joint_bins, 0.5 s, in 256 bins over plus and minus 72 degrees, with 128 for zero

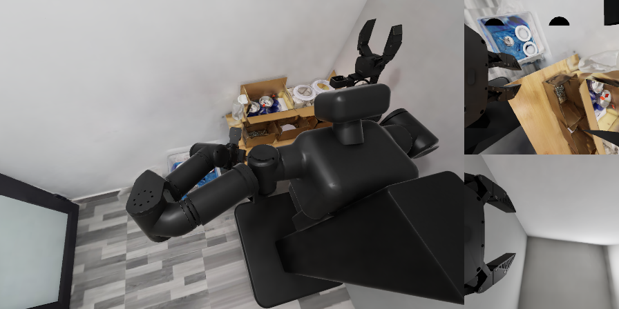R joints -1 -3 -15 -145 87 -10 -20, 328 -240 608, 28 11 95, -96 11 27, 107. L joints 105 66 86 -161 104 42 33, 226 239 79, 38 -19 -90, -41 -91 2, 41. Camera -206 369 885, 49 -11 -86, -23 -97 0

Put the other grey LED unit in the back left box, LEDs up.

128 128 128 128 128 128 128 253 130 116 117 135 115 120 120 117
